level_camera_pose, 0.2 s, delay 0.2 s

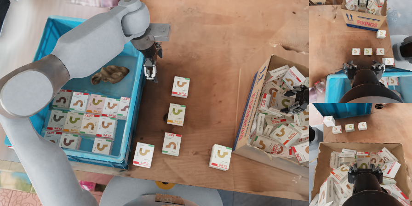R 495 1011 365, -31 94 12, 35 0 94, 63. L 17 906 458, 26 96 -6, -17 -1 -98, 101. Camera 1177, 0 94 34, 100 0 0
R624753341469594512535500594063 L504727364526596494483499402101

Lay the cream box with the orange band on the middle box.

R624751341469594512535500594022 L500722363525597495482500402102
